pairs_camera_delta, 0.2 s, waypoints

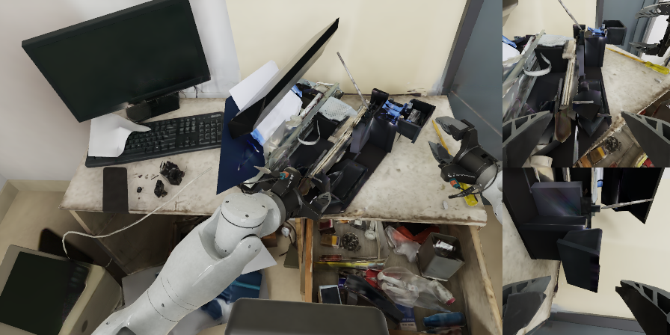R 451 -84 887, -37 -62 69, -19 -68 -71, 76. L 134 43 836, 62 -24 75, 75 46 -47, 78. Camera 863, -14 -58 -80

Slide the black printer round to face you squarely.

R: position x=+0 y=-1 z=+1 rotation rx=+0.0 ry=+0.1 rz=+0.1 grip=+1 | L: position x=+1 y=-1 z=+0 rotation rx=+0.1 ry=+0.0 rz=+0.1 grip=+1
